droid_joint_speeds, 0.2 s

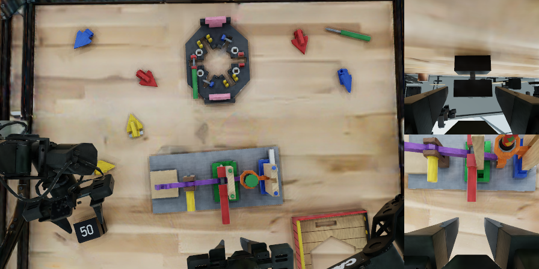R joints 30 135 127 -84 20 -65, -170 -39 121, 31 14 -94, 11 -99 -11, 33. L joints -1 73 9 2 55 56, -145 278 51, -82 -26 -50, 30 -95 1, 68. Camera 3 -4 870, 5 3 -100, 0 -100 -3

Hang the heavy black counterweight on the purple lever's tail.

[0.00, 0.00, 0.00, 0.00, 0.00, 0.00, 0.58, -0.13, 0.13, -0.04, 0.32, -0.06, -0.20, 0.15]
